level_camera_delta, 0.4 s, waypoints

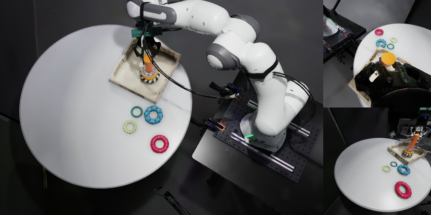R -65 1241 601, 8 69 -72, -100 1 -9, 39. Camera 1419, 0 96 29, 100 0 0

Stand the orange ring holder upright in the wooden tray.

R494514503501500501486
